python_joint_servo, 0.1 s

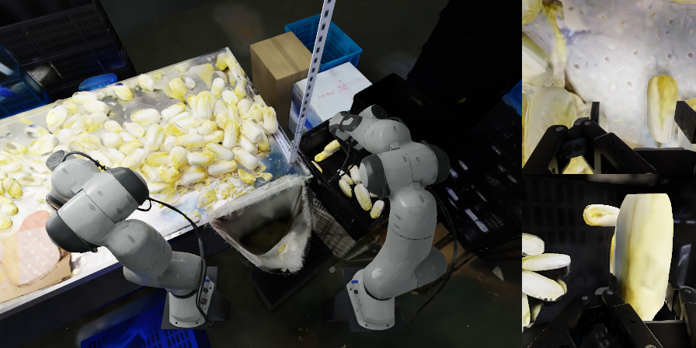R joints 20 28 -16 -115 44 152 23, 657 -302 83, 25 23 -94, 75 56 34, 46. L joints -6 3 55 -138 -9 137 4, 327 721 138, 2 -6 -100, -79 61 -5, 74. Camera -174 44 1228, 50 3 -87, 1 -100 -3
right.servo_j([0.347, 0.488, -0.281, -2.013, 0.761, 2.651, 0.408])
right.gripper.move(0.046)
left.servo_j([-0.110, 0.055, 0.956, -2.405, -0.155, 2.395, 0.064])
left.gripper.move(0.074)

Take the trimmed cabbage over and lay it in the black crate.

right.servo_j([0.359, 0.549, -0.323, -1.928, 0.700, 2.604, 0.481])
right.gripper.move(0.006)
left.servo_j([-0.083, 0.129, 0.958, -2.369, -0.213, 2.401, 0.107])
